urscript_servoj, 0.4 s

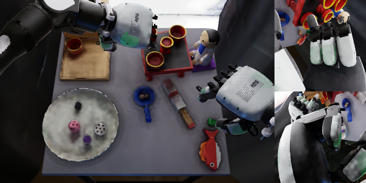R joints -58 -31 42 -5 54 -59, 364 -173 129, -20 69 -69, -76 -55 -33, 50, tips 36 107 76, 38 33 83, 11 74 12, 24 73 -4, 37 72 -19. L joints 6 -89 105 119 -58 -12, 540 21 123, -25 -2 -97, 6 -100 0, 55, tips 49 -114 62, 49 -34 66, 29 -76 1, 46 -71 -7, 57 -73 -27. Camera 149 0 702, 41 0 -91, 0 -100 0
servoj([-1.0143, -0.5472, 0.7313, -0.0818, 0.9407, -1.0302]) # right
rq_move(118) # right
set_thumb([0.036, 0.107, 0.076]) # right
set_index([0.038, 0.033, 0.083]) # right
set_middle([0.011, 0.074, 0.012]) # right
set_ring([0.024, 0.073, -0.004]) # right
set_little([0.037, 0.072, -0.019]) # right
servoj([0.1006, -1.5603, 1.8356, 2.0847, -1.0061, -0.2143]) # left
rq_move(109) # left
set_thumb([0.049, -0.114, 0.062]) # left
set_index([0.049, -0.034, 0.066]) # left
set_middle([0.029, -0.076, 0.001]) # left
set_ring([0.046, -0.071, -0.007]) # left
set_little([0.057, -0.073, -0.027]) # left

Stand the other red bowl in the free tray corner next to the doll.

rq_move(103) # right
set_thumb([0.036, 0.107, 0.075]) # right
servoj([0.1466, -1.4778, 1.8559, 2.0340, -0.9946, -0.1152]) # left
rq_move(114) # left
set_thumb([0.049, -0.113, 0.062]) # left
